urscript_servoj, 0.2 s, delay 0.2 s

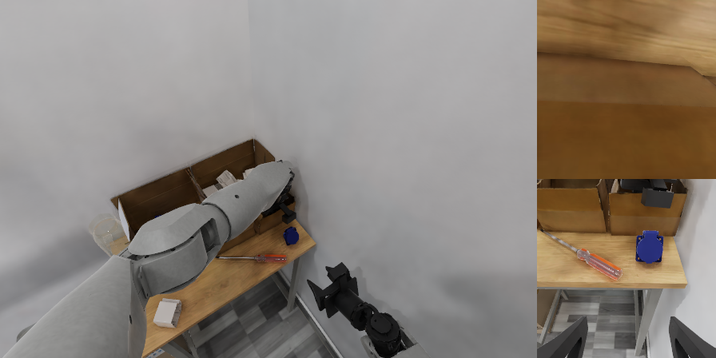R joints 22 -18 17 109 -4 -17 12, 445 -79 107, 76 49 -42, 55 -84 1, 63. L joints 57 8 -81 -36 -41 -12 72, 706 75 45, 3 24 -97, -67 72 16, 1. Torso joints -205. Base. Camera 158 58 836, 67 1 -75, 1 -100 0
servoj([0.3850, -0.3192, 0.2901, 1.9053, -0.0737, -0.2934, 0.2124]) # right
rq_move(76) # right
servoj([0.9972, 0.1346, -1.4057, -0.6322, -0.7221, -0.2057, 1.2596]) # left
rq_move(253) # left
set_torso([-0.205])
set_base([0.000, 0.000, 0.0000])

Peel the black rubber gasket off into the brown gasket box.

rq_move(73) # right
servoj([1.0029, 0.1412, -1.4029, -0.6445, -0.7202, -0.2003, 1.2655]) # left
rq_move(255) # left
set_base([0.000, 0.000, 0.0005])
